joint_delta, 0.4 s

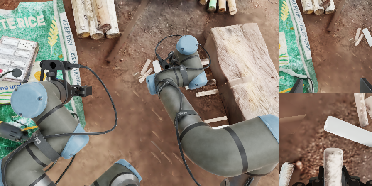R joints -70 -111 -106 -45 89 -107, 617 -126 92, 14 6 -99, 80 58 15, 28. L joints -46 -54 -111 -86 71 41, 374 250 423, 46 -3 -88, -2 -100 3, 87. Camera 72 -4 1212, 35 4 -94, 5 -100 -2

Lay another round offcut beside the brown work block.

R400438589378497634472
